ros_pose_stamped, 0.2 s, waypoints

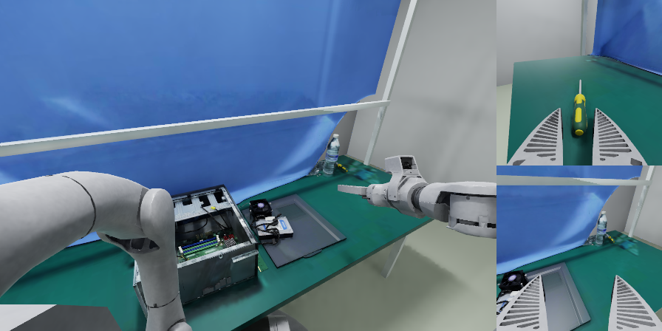R 316 -349 288, 88 2 -47, 1 -100 -2, 119. L -59 529 24, 8 93 -37, 100 -8 2, 57. Base. Camera -242 24 655, 89 -1 -45, -1 -100 0
right_pose: {position: {x: 0.3163, y: -0.3486, z: 0.2877}, orientation: {x: -0.858, y: 0.001, z: -0.514, w: 0.011}}
right_gripper: {position: 0.1186}
left_pose: {position: {x: -0.0591, y: 0.5288, z: 0.0235}, orientation: {x: -0.605, y: -0.563, z: -0.419, w: 0.377}}
left_gripper: {position: 0.0568}
base: {forward: 0.0000, left: 0.0000, turn_left: 0.000}

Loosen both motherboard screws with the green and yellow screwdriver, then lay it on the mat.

right_pose: {position: {x: 0.3162, y: -0.3486, z: 0.2878}, orientation: {x: -0.858, y: 0.001, z: -0.514, w: 0.011}}
right_gripper: {position: 0.1187}
left_pose: {position: {x: -0.0598, y: 0.5278, z: 0.0256}, orientation: {x: -0.605, y: -0.561, z: -0.419, w: 0.378}}
left_gripper: {position: 0.0584}
base: {forward: -0.0001, left: 0.0001, turn_left: -0.001}
